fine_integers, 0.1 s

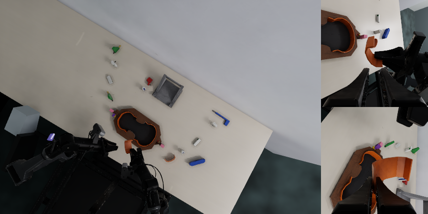R 198 -23 239, 29 69 -66, 77 24 59, 4. L 186 64 301, 27 -73 -63, -14 -67 73, 19. Camera 399 -84 1314, 7 5 -100, 50 -86 -1
19795,-2267,23879,-14035,-23827,-12362,434,18633,6364,30057,22792,-202,3810,1936

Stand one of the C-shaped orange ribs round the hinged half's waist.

19731,-2195,24152,-13876,-23910,-12628,0,19196,6444,29882,22841,-173,4086,1862
